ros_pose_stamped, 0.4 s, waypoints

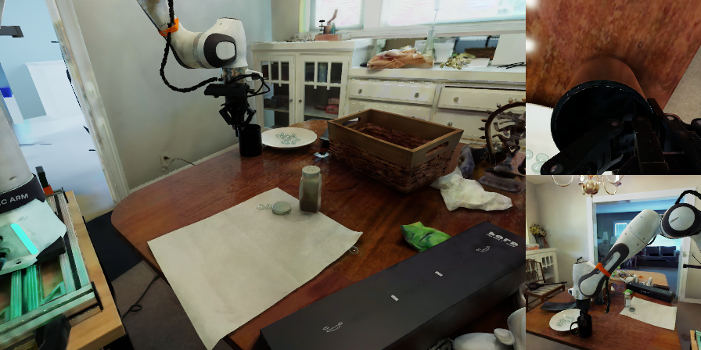R 614 98 75, 0 0 -100, -53 85 0, 9. Camera 117 -687 382, 53 71 -46, 78 -62 -6
pose: {position: {x: 0.6144, y: 0.0976, z: 0.0751}, orientation: {x: -0.273, y: 0.962, z: 0.002, w: 0.000}}
gripper: {position: 0.0086}

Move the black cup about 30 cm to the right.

pose: {position: {x: 0.6098, y: 0.0823, z: 0.1210}, orientation: {x: -0.265, y: 0.964, z: 0.002, w: -0.001}}
gripper: {position: 0.0000}
